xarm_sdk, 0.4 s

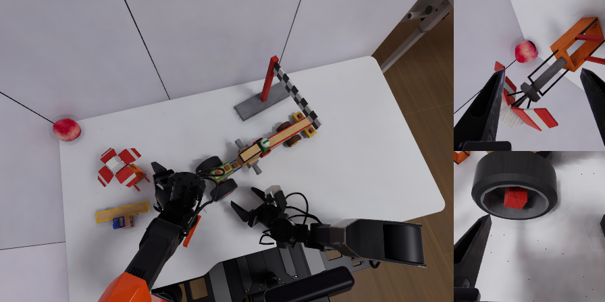R 238 18 52, 76 52 -40, 28 -81 -52, 93. L 351 246 145, 74 37 -55, -65 21 -73, 66. Camera 177 86 823, 27 -7 -96, -26 -97 0
right.set_servo_cartesian([238.1, 18.3, 52.3, -127.5, -49.4, -25.5])
right.set_gripper_position(846)
left.set_servo_cartesian([350.7, 245.7, 144.5, -127.2, 23.5, -80.3])
left.set_gripper_position(602)

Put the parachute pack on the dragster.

right.set_servo_cartesian([238.0, 18.3, 52.3, -127.6, -49.5, -25.4])
right.set_gripper_position(850)
left.set_servo_cartesian([348.6, 258.4, 124.7, -136.8, 34.8, -94.3])
left.set_gripper_position(614)
